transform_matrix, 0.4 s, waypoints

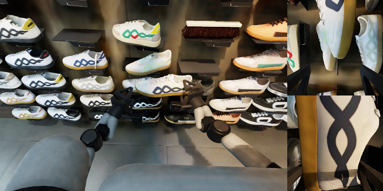R 544 -107 169, 94 35 -2, 2 0 100, 68. L 489 132 168, 88 -47 1, 1 -1 -100, 73. Base. Camera 65 63 622, 68 2 -73, 3 -100 0
right matrix: -0.349 0.016 0.937 0.544 0.937 0.004 0.349 -0.107 0.001 1.000 -0.016 0.169; gripper: 0.068
left matrix: -0.472 0.006 0.881 0.489 -0.881 -0.013 -0.472 0.132 0.008 -1.000 0.011 0.168; gripper: 0.073
base: 0.000 0.000 0.000

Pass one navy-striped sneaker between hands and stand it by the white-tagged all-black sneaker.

right matrix: -0.348 0.015 0.937 0.544 0.937 0.004 0.348 -0.106 0.001 1.000 -0.016 0.169; gripper: 0.051
left matrix: -0.471 0.006 0.882 0.489 -0.882 -0.013 -0.471 0.132 0.008 -1.000 0.012 0.168; gripper: 0.074
base: 0.000 -0.019 0.000
